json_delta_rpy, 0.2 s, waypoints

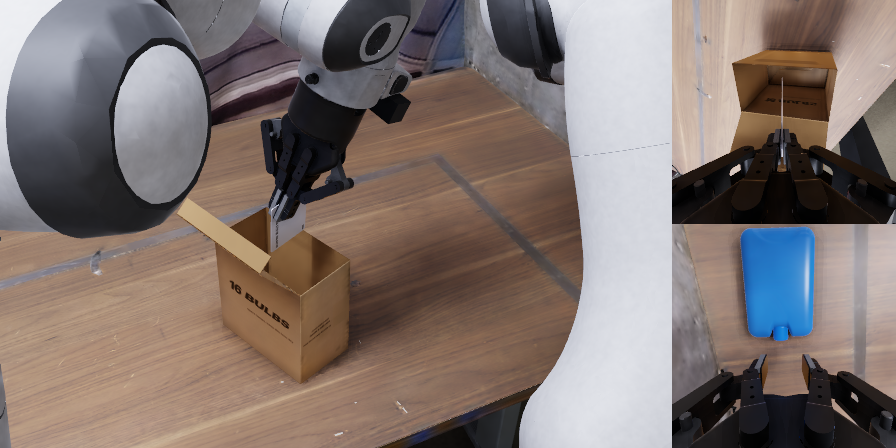R 483 -652 76, 1 0 -100, 12 99 0, 38. L 471 -135 240, 11 37 -92, -92 -32 -24, 3. Camera -221 134 806, 70 -34 -63, -43 -90 0

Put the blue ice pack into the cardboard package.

{"right": {"position": {"x": 5.2, "y": -4.8, "z": -8.4}, "rotation": {"roll": 0.1, "pitch": 0.9, "yaw": 1.4}}, "left": {"position": {"x": -0.1, "y": 0.3, "z": 0.0}, "grip": 0.01}}
